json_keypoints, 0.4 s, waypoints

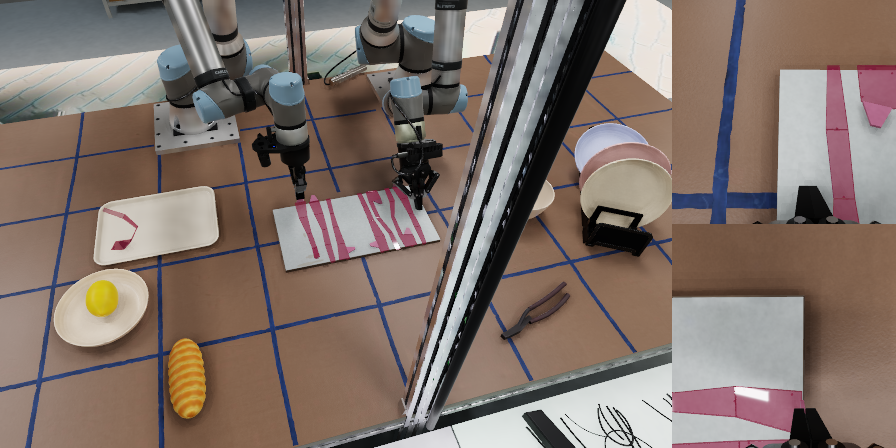R 442 -115 42, 14 1 -99, -99 1 -14, 2. L 542 183 24, 58 0 -82, 1 -100 1, 0. Camera 1324 -241 918, -65 16 -75, 25 97 0
{"right": {"points": [425.2, -115.9, 160.8, 452.9, -115.1, 43.5, 431.1, -114.9, 40.4]}, "left": {"points": [472.8, 183.7, 121.8, 542.3, 173.4, 24.0, 542.2, 193.4, 23.9]}}

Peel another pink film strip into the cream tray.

{"right": {"points": [451.9, -115.9, 248.9, 478.7, -115.3, 131.5, 458.9, -115.1, 128.7]}, "left": {"points": [472.7, 183.8, 122.0, 542.1, 173.3, 24.1, 542.0, 193.8, 23.9]}}
